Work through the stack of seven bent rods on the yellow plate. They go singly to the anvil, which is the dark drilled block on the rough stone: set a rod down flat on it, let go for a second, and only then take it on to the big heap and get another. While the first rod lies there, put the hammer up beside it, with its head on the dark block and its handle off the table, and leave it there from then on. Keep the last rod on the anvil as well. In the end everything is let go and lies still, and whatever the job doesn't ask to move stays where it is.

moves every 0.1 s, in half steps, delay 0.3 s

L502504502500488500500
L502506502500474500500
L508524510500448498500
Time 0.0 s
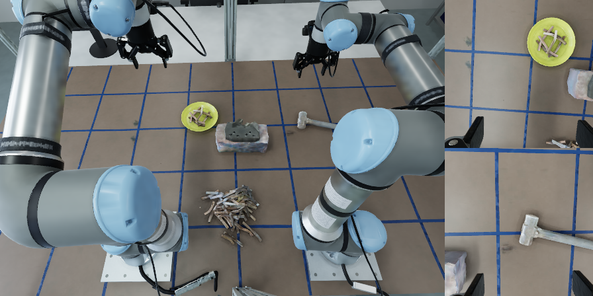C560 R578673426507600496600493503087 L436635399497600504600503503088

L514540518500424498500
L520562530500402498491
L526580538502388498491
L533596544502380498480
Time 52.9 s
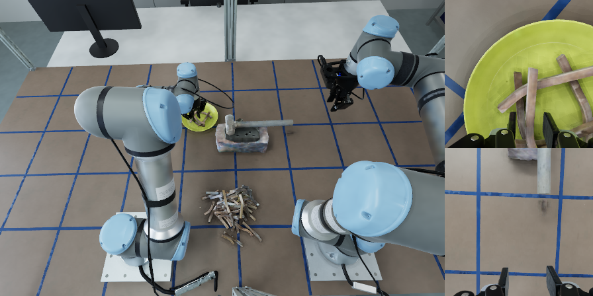C560 R593677393497600501493499600042 L457739427500600500578500563016

L500500500500500500492
L500478500500500500492
L502456500
L514410492500494500492
L528368486500488500492
L552338471500480500492
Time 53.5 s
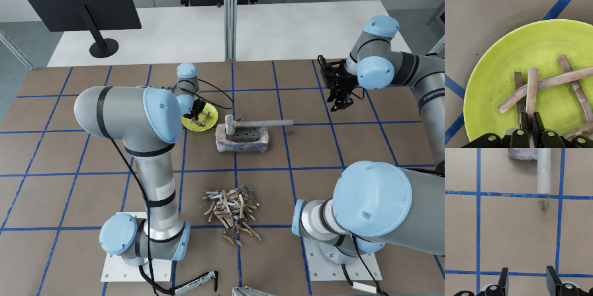C560 R593677393497600501493499600042 L457738426500600500578500563009

L571322457500474500492
L591318445500468500492
L605320435500462500492
L619328426500458500492
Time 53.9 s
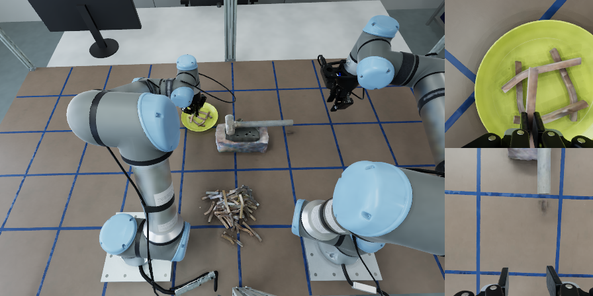C560 R593677393497600501493499600042 L462722423500600500573500568009

L629334420500456500492
L639348412502454500492
L647358406502452500492
L657378400502448500492
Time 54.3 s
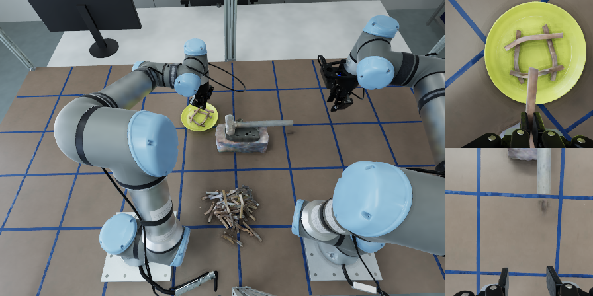C560 R593677393497600501493499600042 L473704416500600499563500578009

L663394394500446500492
L669436390500444500492
L673472388500444500492
L657534398500448500492
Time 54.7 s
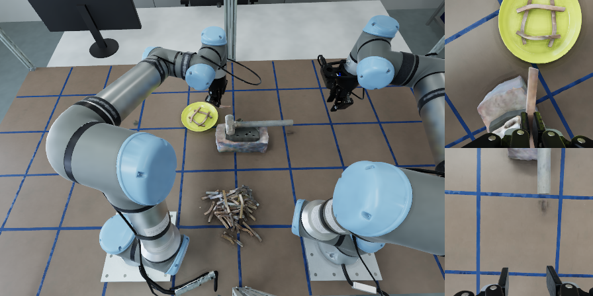C560 R593677393497600501493499600042 L491688405500600500545500589009

L641586410500454500492
L607632433500468500492
L577664449500480500492
L550654467500488500492
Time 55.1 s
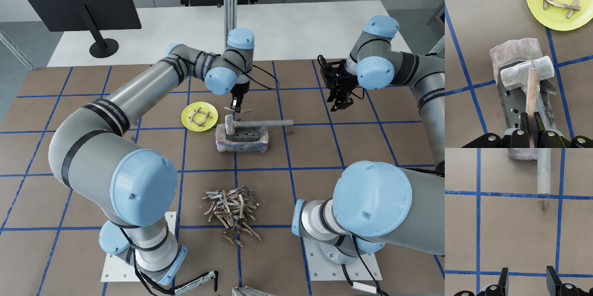C560 R593677393497600501493499600042 L512689392500600500522500598009

L528636480
L516604488
L508580492
L504552494
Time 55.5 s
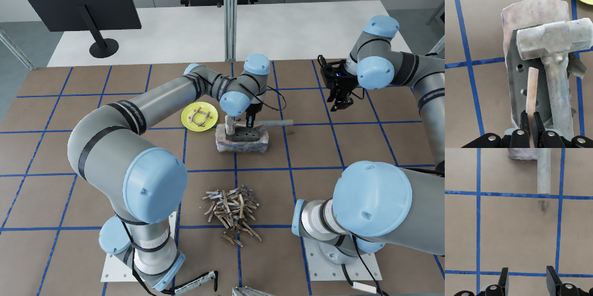C560 R593677393497600501493499600042 L520707387500600500515500599009

L502530496
L502516498
L502508498
L502502498500500500522
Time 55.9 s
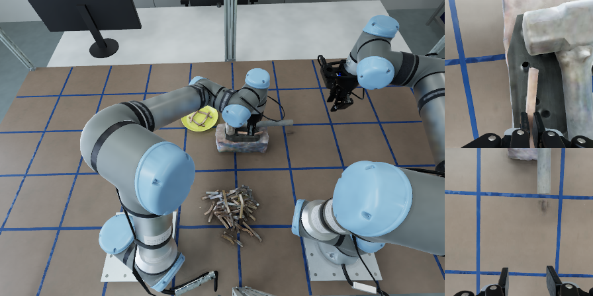C560 R593677393497600501493499600042 L520715387500600500515500599009

L502500498500500500522
L502502500500500500522
L502502500500500500522
L502502500500500500511
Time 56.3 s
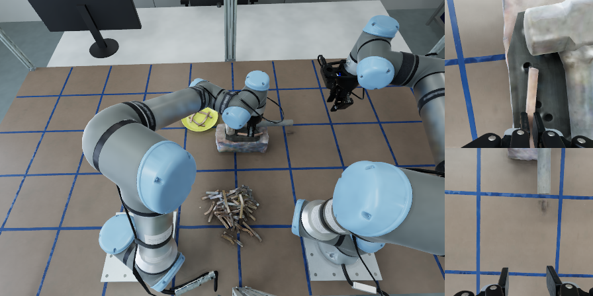C560 R593677393497600501493499600042 L520716387500600500515500599014

hold
hold
hold
hold
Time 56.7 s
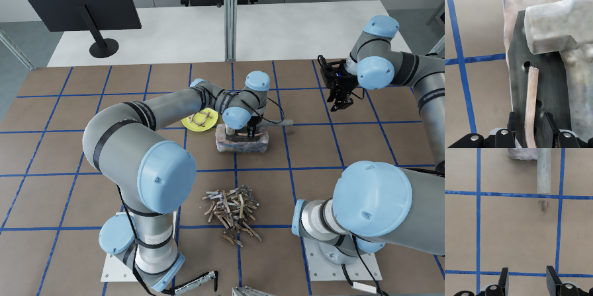C560 R593677393497600501493499600042 L520716386500600500515500599030

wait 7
L500500500500500500470
L498500500500500500470
L498500500500500500470
hold
L498500500500500500485
L500500500500500500492
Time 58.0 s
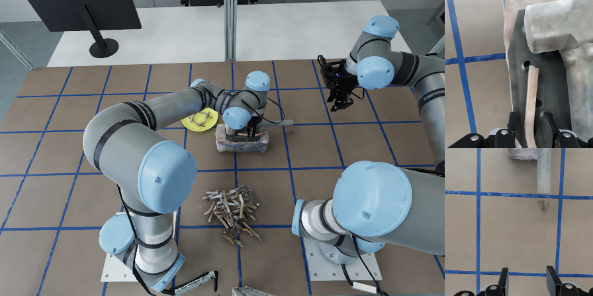C560 R593677393497600501493499600042 L520716386500600500515500599016

L500500500500500500492
L500500500500500500492
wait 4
L500480500
L500458500
L492414484500510500492
L486376472502520500492
L465372430502546500492
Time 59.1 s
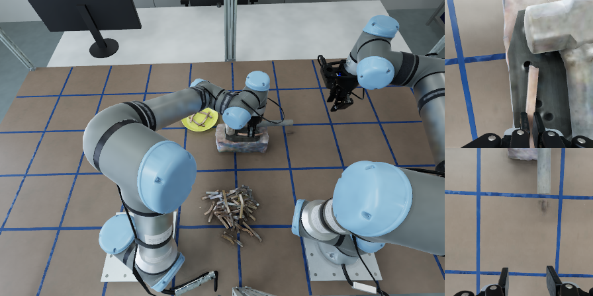C560 R593677393497600501493499600042 L520714386500600499515501599009

L447382393502568500492
L430422359500586500492
L416464333500598500492
L412506323500602500492
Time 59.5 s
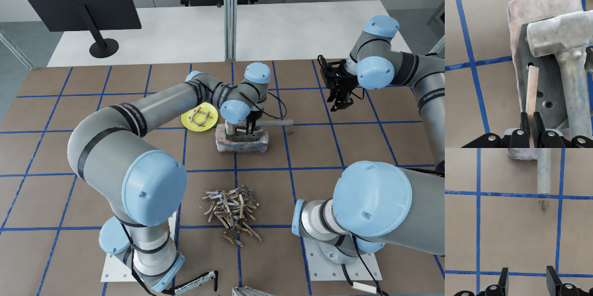C560 R593677393497600501493499600042 L517700380500600500530500595009

L408536317500604500492
L410562321500602500492
L410578323500600500492
L412594327500598500492
